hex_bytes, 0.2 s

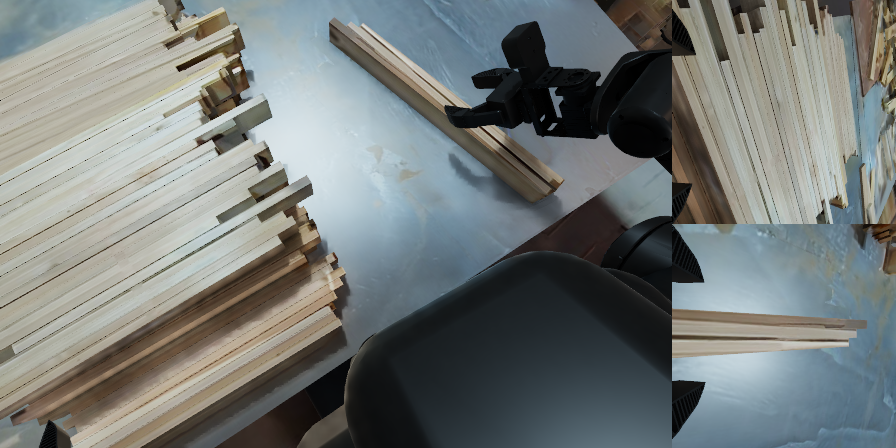R 234 685 405, -51 72 47, 68 0 73, 77. L -376 516 -118, -11 57 81, 99 -2 14, 94. Camera 787, 0 97 22, 100 0 0

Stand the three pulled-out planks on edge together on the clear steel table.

8D57FD6788067F780326D800800800800800800000
